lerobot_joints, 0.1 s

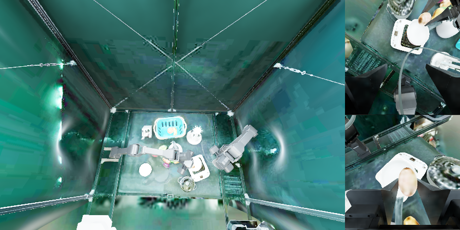R joints -2 138 120 -29 11 22, 111 159 108, 27 64 -72, 86 -50 -13, 35. L joints 37 58 65 -86 3 6, 95 333 216, 6 -17 -98, -83 -56 4, 86. Camera 234 -13 1262, -44 3 -90, 2 100 2
{"right_j1.pos": -2.3, "right_j2.pos": 137.6, "right_j3.pos": 120.3, "right_j4.pos": -29.3, "right_j5.pos": 10.7, "right_j6.pos": 21.8, "right_grip.pos": 41, "left_j1.pos": 36.7, "left_j2.pos": 58.3, "left_j3.pos": 64.5, "left_j4.pos": -86.3, "left_j5.pos": 3.5, "left_j6.pos": 5.6, "left_grip.pos": 100}

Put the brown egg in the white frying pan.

{"right_j1.pos": -1.7, "right_j2.pos": 145.6, "right_j3.pos": 129.0, "right_j4.pos": -23.3, "right_j5.pos": 9.5, "right_j6.pos": 14.4, "right_grip.pos": 35, "left_j1.pos": 36.7, "left_j2.pos": 58.3, "left_j3.pos": 64.5, "left_j4.pos": -86.3, "left_j5.pos": 3.5, "left_j6.pos": 5.6, "left_grip.pos": 100}
